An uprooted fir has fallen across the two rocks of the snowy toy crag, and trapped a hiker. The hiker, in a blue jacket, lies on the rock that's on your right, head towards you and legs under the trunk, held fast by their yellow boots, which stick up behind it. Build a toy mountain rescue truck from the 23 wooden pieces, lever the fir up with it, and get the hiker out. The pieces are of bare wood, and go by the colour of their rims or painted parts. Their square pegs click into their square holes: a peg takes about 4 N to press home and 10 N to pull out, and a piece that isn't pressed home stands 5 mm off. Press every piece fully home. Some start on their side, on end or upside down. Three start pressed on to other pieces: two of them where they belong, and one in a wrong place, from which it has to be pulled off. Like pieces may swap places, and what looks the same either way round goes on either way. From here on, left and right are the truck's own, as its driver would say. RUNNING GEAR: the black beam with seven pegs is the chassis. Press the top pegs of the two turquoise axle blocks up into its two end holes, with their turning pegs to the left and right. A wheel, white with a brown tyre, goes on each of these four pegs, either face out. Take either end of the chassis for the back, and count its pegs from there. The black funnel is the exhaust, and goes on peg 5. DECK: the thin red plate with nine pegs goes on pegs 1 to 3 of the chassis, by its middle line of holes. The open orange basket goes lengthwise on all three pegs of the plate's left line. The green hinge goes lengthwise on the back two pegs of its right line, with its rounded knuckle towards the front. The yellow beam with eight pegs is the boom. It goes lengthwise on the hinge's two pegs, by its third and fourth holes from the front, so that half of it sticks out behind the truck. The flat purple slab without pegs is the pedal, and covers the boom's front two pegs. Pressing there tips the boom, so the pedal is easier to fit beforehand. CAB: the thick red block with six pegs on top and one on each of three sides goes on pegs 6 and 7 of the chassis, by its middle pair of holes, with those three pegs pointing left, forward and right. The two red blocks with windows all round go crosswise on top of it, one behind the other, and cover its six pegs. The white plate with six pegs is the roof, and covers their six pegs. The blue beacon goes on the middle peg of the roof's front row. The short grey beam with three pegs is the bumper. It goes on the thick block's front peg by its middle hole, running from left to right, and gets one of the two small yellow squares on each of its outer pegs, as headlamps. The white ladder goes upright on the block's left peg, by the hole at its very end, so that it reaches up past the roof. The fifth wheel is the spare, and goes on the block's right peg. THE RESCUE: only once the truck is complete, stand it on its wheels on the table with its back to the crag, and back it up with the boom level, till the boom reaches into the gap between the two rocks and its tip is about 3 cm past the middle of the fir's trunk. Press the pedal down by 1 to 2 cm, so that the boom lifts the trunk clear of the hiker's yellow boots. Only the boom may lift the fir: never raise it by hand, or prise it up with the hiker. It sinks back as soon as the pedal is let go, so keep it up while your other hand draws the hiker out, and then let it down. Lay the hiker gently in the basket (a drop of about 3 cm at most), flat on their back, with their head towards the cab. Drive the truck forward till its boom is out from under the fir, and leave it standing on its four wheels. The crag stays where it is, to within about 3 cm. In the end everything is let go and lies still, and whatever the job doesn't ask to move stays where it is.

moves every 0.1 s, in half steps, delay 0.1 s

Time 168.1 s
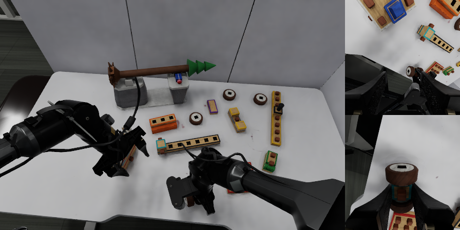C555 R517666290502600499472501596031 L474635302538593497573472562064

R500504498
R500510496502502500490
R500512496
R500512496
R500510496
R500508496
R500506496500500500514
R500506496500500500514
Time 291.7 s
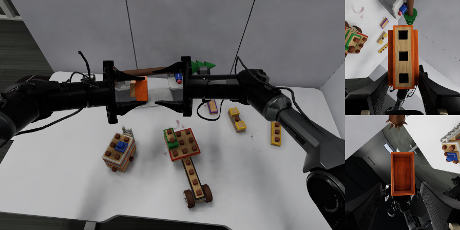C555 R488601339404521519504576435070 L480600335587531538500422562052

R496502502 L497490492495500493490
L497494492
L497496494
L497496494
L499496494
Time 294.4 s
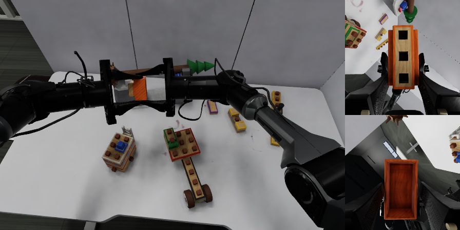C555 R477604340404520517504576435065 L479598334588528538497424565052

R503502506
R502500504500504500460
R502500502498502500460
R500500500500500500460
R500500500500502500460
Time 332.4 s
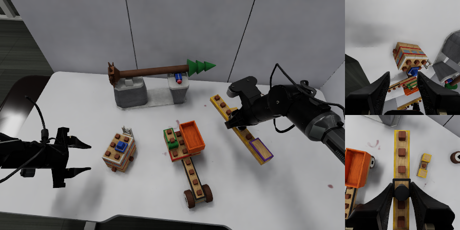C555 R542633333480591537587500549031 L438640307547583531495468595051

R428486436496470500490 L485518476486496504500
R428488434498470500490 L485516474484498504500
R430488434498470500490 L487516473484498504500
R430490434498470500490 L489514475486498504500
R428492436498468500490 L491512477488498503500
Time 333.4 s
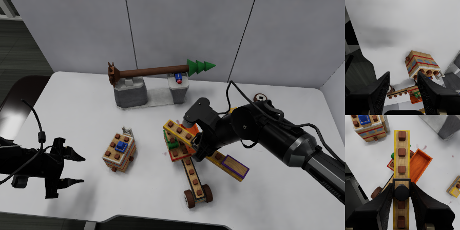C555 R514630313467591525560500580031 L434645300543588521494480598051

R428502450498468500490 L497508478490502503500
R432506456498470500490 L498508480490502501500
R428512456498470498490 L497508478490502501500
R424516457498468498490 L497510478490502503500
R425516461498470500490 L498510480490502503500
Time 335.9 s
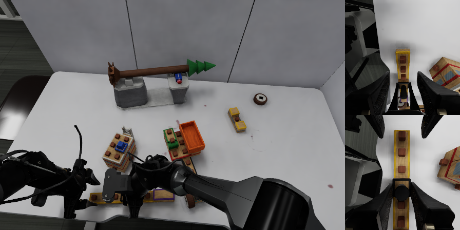C555 R464666289458591499496500600031 L443659288534594502499498600051

R503504490 L512522497
R503504490 L512520497
R503504490 L512520497
R503504492 L508518497
R501502494 L504512496
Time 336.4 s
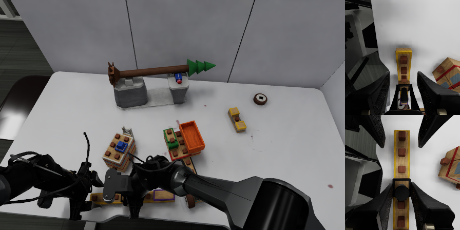C555 R464666289458591498496500600031 L445662288535594502498499600051

L502508496
L502506496
L502506496
L502506496
L502506496
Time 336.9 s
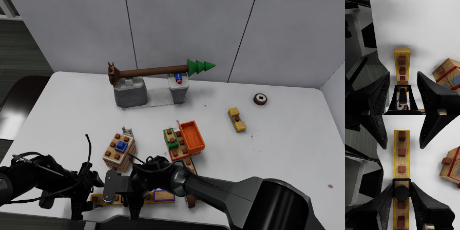C555 R464667288458591498496500600031 L445663288535594502497499600051

L500504498
hold
hold
hold
hold
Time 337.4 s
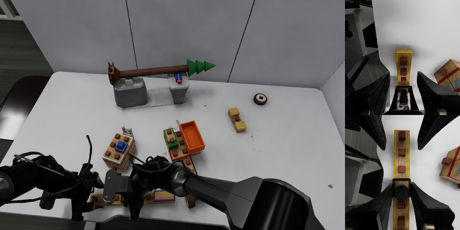C555 R464667288458591498496500600031 L445663287535594501497500600051

hold
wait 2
R500504500500500498490 L506514499
R500508500 L512526501
R498508500 L510524501
R498508502 L510522503
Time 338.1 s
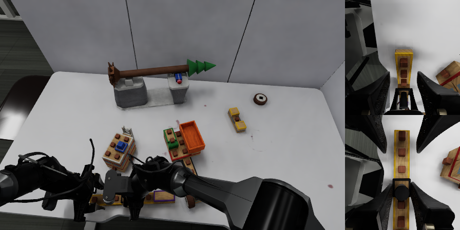C555 R464667288458591498496501600031 L446666287534594501497500600051

R498506502 L508520501
R498506502 L508520499
R498504504 L508518499
R498504504 L508516499
R498504504 L508516501
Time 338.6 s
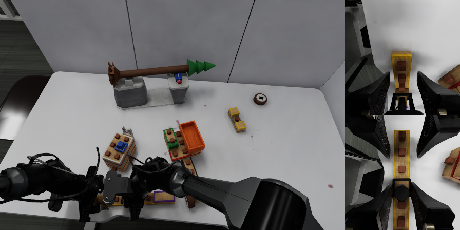C555 R464668288459591497496501600031 L448670287534594501496500600051

R498504504 L506512499
R498502504 L504510500
R498500504 L504508498
L504504498
hold
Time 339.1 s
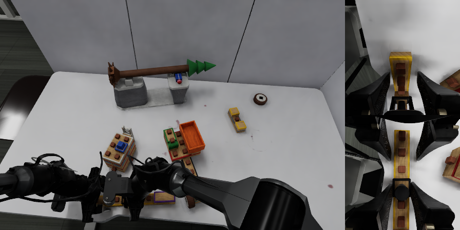C555 R465668288459591497496501600031 L449672288534594502496500600051

hold
hold
L502500498500502500460
L500500498500500500460
L500500500500500500465
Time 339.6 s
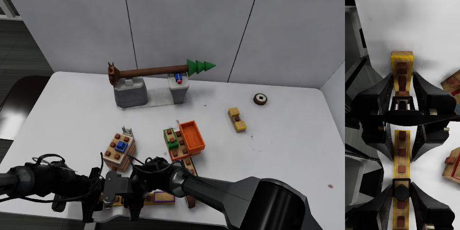C555 R464668288459591498496501600031 L449673287534594501497500600031

L500500502500500500470
L500500502500500500470
L500500502502500500470
hold
hold
hold
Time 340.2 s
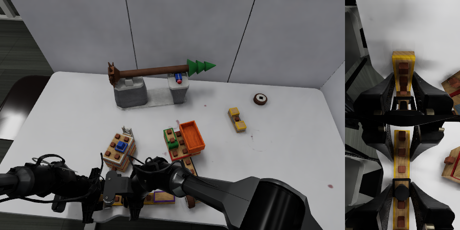C555 R464668288459591498496501600031 L449673287534594501497500600031

hold
L494506497498500502490
L487514493499500506490
R496490500 L477522489497498510490
R494480501500500504490 L468532482496498515490
R490464503503502508490 L466532484498498516490
R485448506503500510490 L464532486498498516490
R483438506504500514490 L464532486498498516490
R481426506506500515490 L464532486498498516490
R479420507506500515490 L464530486498498516490
R476412505506500517490 L464530486498498516490
R477414507506500517490 L464532486498498516490
R477414507506500517490 L464532486498498516490
R479416507506500517490 L473524491499498512490
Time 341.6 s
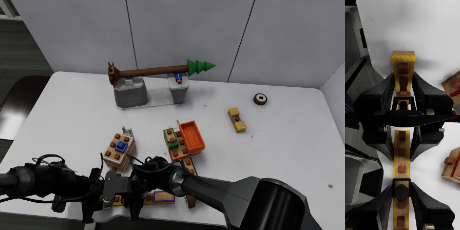C555 R464668288459591497496501600031 L449673287534594501497500600031

R479416507508500517490 L479516496501498510490
R479436509506502515490 L484512498501498508490
R492474499501502506490 L488510499501498506490
R500494496 L490508501
R504500496 L492506503502500504490
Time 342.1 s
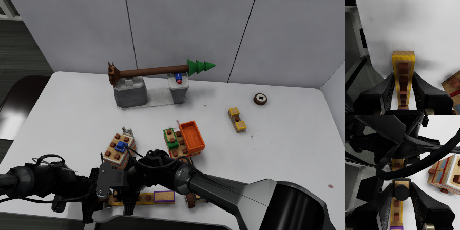C555 R461656290452587501496496600031 L449673287534594501497500600031

R504504496 L496502500502498502490
R504506498 L498500502
R506508497 L500500502500500500490
R506508497
R504508498
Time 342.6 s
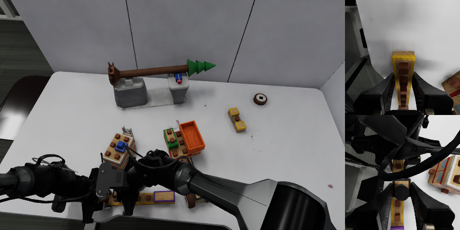C555 R461656289451587501496497600031 L449673287534594501497500600031

R504506500
R504506500
R502506500
hold
hold
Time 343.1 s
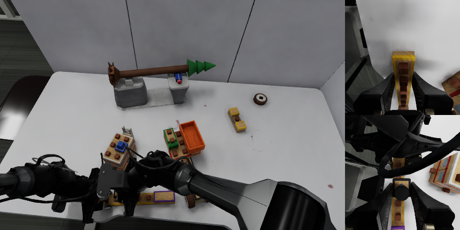C555 R461657289452587501496497600031 L449673287534594501497500600031

hold
L500500500500500500515
L500500500500500500515
L500500500500500500512
hold
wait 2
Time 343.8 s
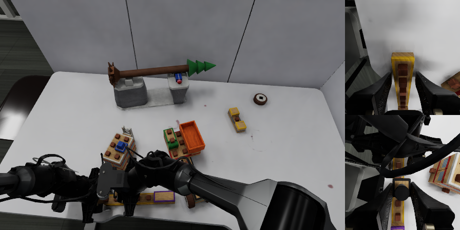C555 R461657289451587501496497600031 L448673287534594502497499600045

hold
R517488504498504498490 L496484500
R531476506498508498490 L492472501
R544464511496518496490 L489446507504502498500
R549454518493528495490 L484426516506506497500
R551454524493536493490 L491420527514514498500
R553458526493538493490 L496422537518522498500
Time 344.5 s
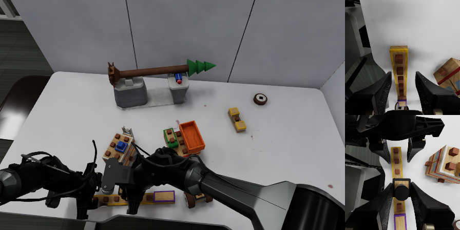C555 R466651290452588504506499600031 L447664289536593504500496600045

R547468523495532493490 L500434536518520498500
R549474522495534493490 L502432538522524497500
R553476522495536493490 L502428538524526499500
R547482521495532493490 L502438532522524499500
R551484522497534492490 L500434530524526501500
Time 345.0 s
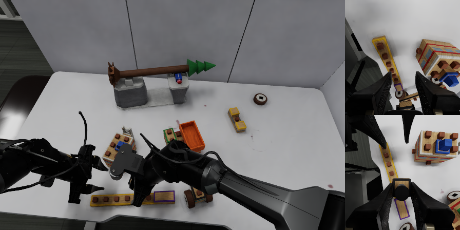C555 R474645294457590511530502596031 L448650298539591511515482597045

R557486523497538492490 L498428532527528503500
R547488521497532494490 L497440525521522504500
R551490522500536496490 L491440525523524507538
R557492523499540494490 L487434526525528509538
R566494528500548496490 L481430530530534513522
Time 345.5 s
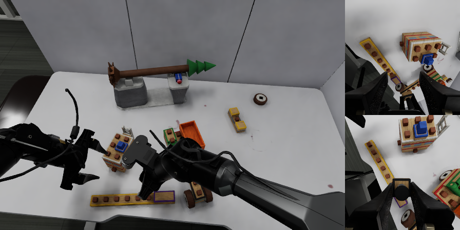C555 R483642297464591519550502586031 L448638304540590517531469590069

R568494532502550496490 L477432531530536517500
R570500530502550496490 L472446532528536519500
R570504528502550498490 L468456532527536523500
R572510526504550500490 L462470533525536525500
R572514526504550500490 L458482535523534527500
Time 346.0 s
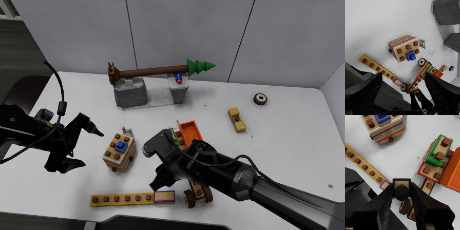C555 R497643301475592529578501562031 L443626311535590526558457569082

R571524522504550502490 L451506532518534530500
R571530520504550502490 L449522532514534533500
R562536515504542502490 L449542526510532531500
R548532512504532504490 L452552522507528527500
R535528510506524503490 L459554513505522524500
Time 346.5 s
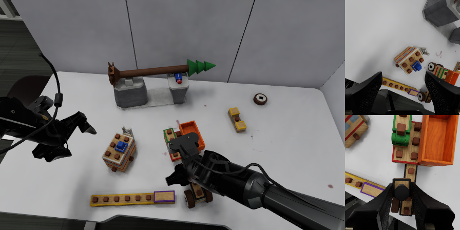C555 R509650302485592536593500537031 L436630315525593526578464551082

R523516509504516502490 L471542508502514516500
R513506511504510502490 L474534505502512514500
R509498509 L478532503501510512500
R507498509 L480530500499510510500
R507498507 L480526500499508508500
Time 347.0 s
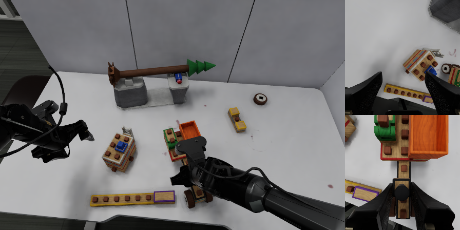C555 R512653302487592538595501530031 L431638316519595525586472542082

R507498507 L482522500501506508500
R507498507 L484520500501506508500
R505498505 L486520500501506508500
R502498504 L484520500499506508500
L486518502501504506500
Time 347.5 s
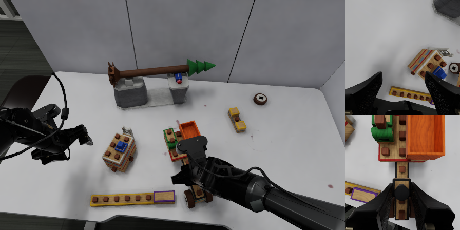C555 R512653303488591539596501529031 L429642316516596523589476538082

L490512501
L492506501
L492504501
L494504501
L494504501
L494502501
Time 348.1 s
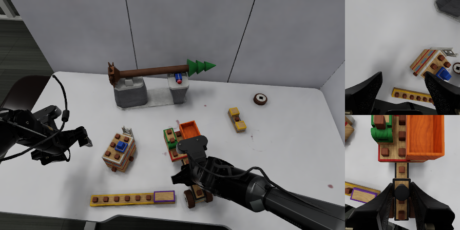C555 R512653303488591539596500529031 L428643316515596523590477537082

L496502500
hold
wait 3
R502504500
R502508500
R502508500
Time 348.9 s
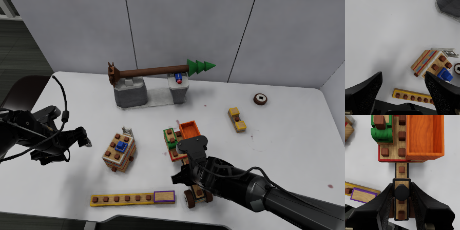C555 R512653303488591539596501529031 L427644316515596523590477537082

R502508500
R500508500
R500508500
R500508498
R502510498
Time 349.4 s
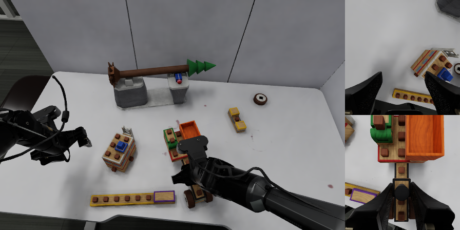C555 R512653304487591540596501529031 L427644316515596523590477537082

R502510498
R502510498
R500510500
R500510500
R500508500
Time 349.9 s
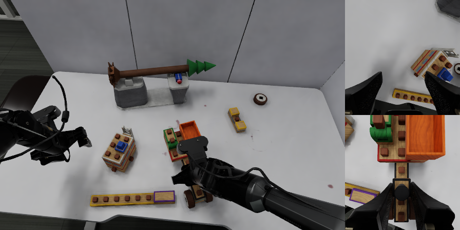C555 R513654303487591540596501529031 L427644316515596523590477537082

R502506500
R502506500
R502506500
R500506500
R500506500
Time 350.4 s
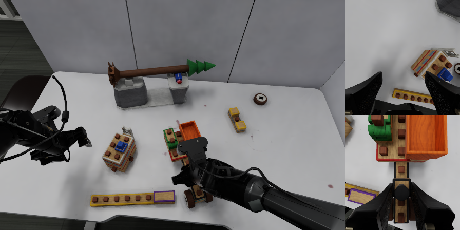C555 R513655303487591540596501529031 L427644316515596523590477537082

R500506498
R500504498
hold
hold
R500508500
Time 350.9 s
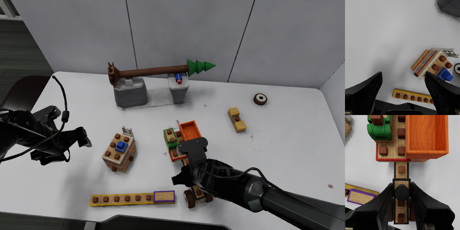C555 R513656304487591540596501529031 L427644316515596523590477537082

R500516500
R506520497498500498490
R511522493495502495490
R520530485491504491490
R528536481488504487490
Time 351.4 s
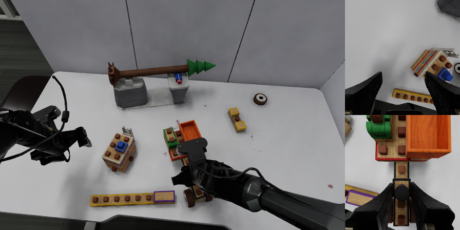C555 R512657304487591540596501529031 L427644316515596523590477537082

R526536481488504487490
R526532481490504487490
R522526483491504489490
R507510493496502496490
R494494503502500504490
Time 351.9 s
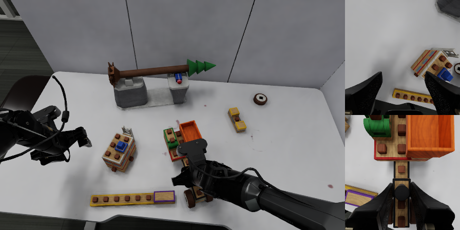C555 R513658304487591540596501529031 L427644316515596523590477537082

R496496500
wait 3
R500500498500500500514
R500500498500500500506
hold
hold
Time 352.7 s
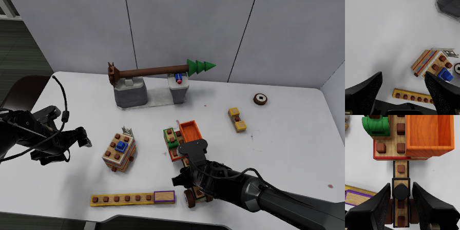C555 R513658303488591540596501528038 L427644316515596523590477537082

hold
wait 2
R501478492
R502458484
R508430467500492498500
R511410454498488498500
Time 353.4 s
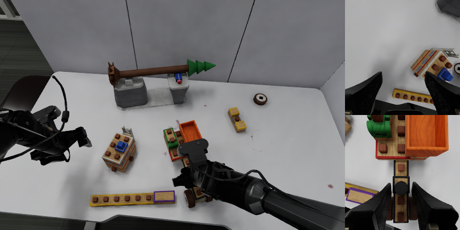C555 R513654302487591540596500530037 L427644316515596523590477537082

R510412446498474496500
R507424441495464495500
R501442443495456495500
R498454448495454495500
R489468455496452496514
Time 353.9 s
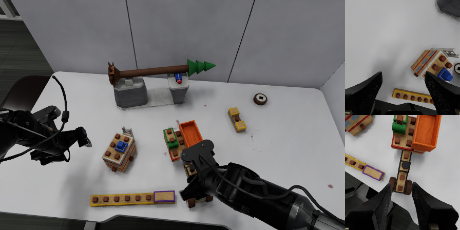C555 R516639291482592535586497552037 L427644316515596523590477537082

R483476460494452497514
R476484467494452499507
R472490471494454499500
R465496476494454501500
R462502482494454501500
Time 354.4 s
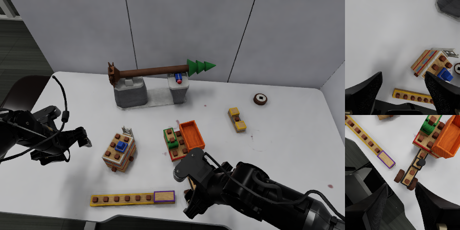C555 R512637285475593525566497575050 L427644316515596523590477537082

R454510487494452501500
R451518492494452503500
R441524499496452504500
R432526506498454504500
R425532513499456506500
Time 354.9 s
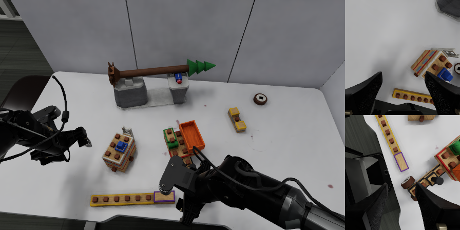C555 R504640283469594512536500593050 L427644316515596523590477537082

R421538515499458506500
R433534512499468506500
R437538513501472508500
R435542514501472508500
R435544514501472508500
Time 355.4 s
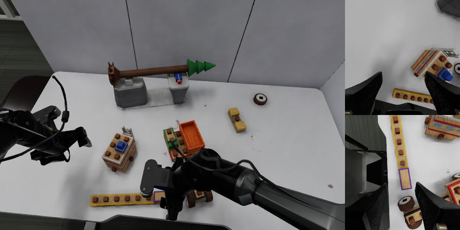C555 R492649286466594503511501599050 L427644316515596523590477537082

R449534510501480506500
R461530507501488506500
R466528506500494504500
R470526504500496504500
R474522503
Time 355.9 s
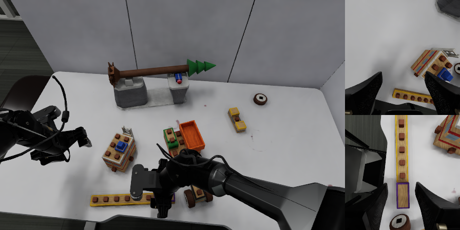C555 R484658288465594499499500600050 L427644316515596523590477537082

R476518503498498504500
R478514503
R480512502500498504500
R480512502
R480512502
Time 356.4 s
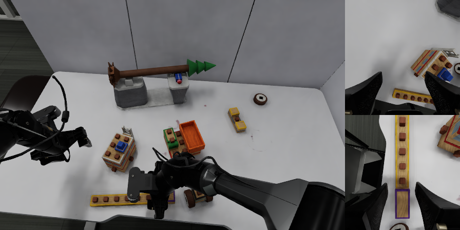C555 R482662288465594499497500600050 L427644316515596523590477537082

R482508502498498504500
R486502502
R488498501
R488496501
R490498501
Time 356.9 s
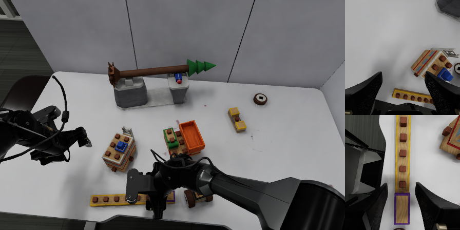C555 R481664288464593498496500600050 L427644316515596523590477537082

R490498501
R492498501
R496498500
hold
hold
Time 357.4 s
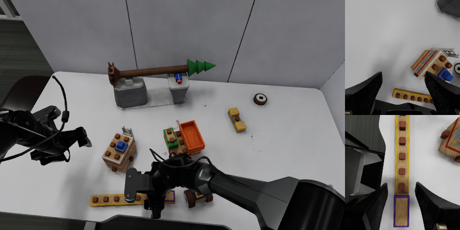C555 R479664288463593498496500600050 L427644316515596523590477537082

hold
R496514500500500500495
R492524499500500500495
R488530501
R490524503
R490518503
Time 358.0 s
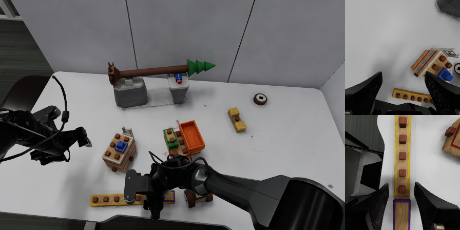C555 R479667288464593497496501600046 L427644316515596523590477537082

R490514503
R488514503
R490512503
R492510503
R492510503
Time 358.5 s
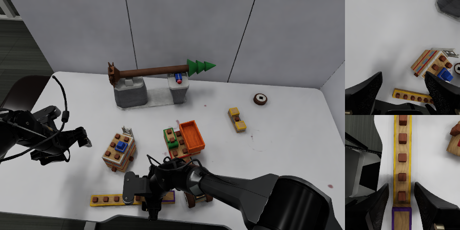C555 R477671288463593497496501600046 L427644316515596523590477537082

R494508503
R494504503
R496502502
hold
hold
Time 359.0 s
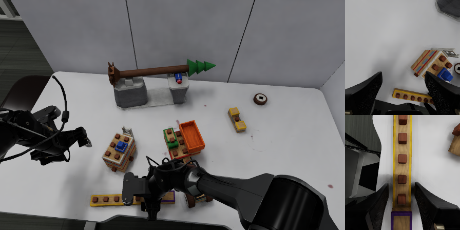C555 R476672288463593497496501600046 L427644316515596523590477537082

hold
R498500502502500502460
R500500500500500502460
R500500500500500500470
R502500500500502500470
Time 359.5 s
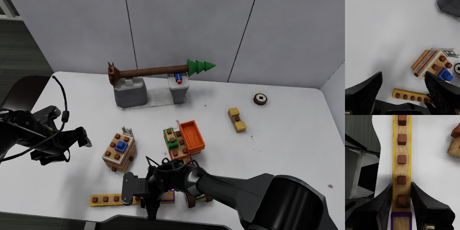C555 R476672289463593498496500600031 L427644316515596523590477537082

R502500500500502500470
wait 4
R502478500
R500458498
R508432501498504500490
R517412504498508500490
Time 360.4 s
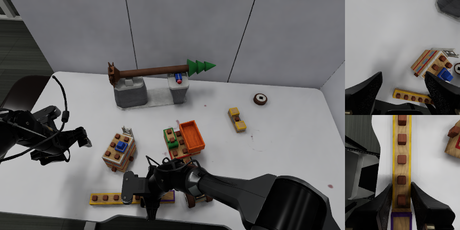C555 R476670289462593499498501600031 L427644316515596523590477537082

R519414508498510500490
R530414513498518500490
R540416515498524498490
R546416515498528498490
R552418516498532498490
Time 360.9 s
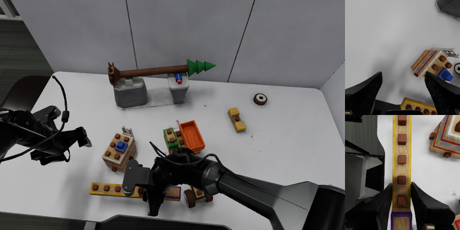C555 R481654289463593501509503600031 L427644316515596523590477537082

R557422519498536496490
R546442515498530496490
R543448521500532496490 L509486507502508502500
R542446527500536496490 L518472512504514504500
R541444537500544496490 L528448517507524505500
